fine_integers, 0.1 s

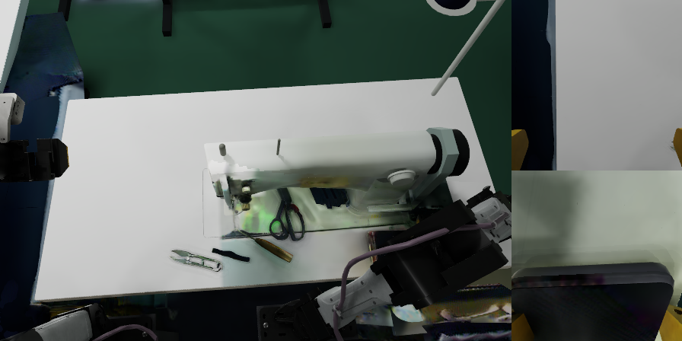R 138 -506 14, 1 11 -99, -100 3 -1, 74. L 276 259 309, 48 0 -88, -2 -100 0, 94. Camera -29 -103 885, 41 -3 -91, -7 -100 0
13843,-50584,1414,-21273,21962,1057,7402,27616,25898,30932,-30450,278,-7714,9400

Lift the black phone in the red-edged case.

13436,-50712,2745,-21351,22027,728,6018,27426,24955,30781,-30846,-27,-7960,9400
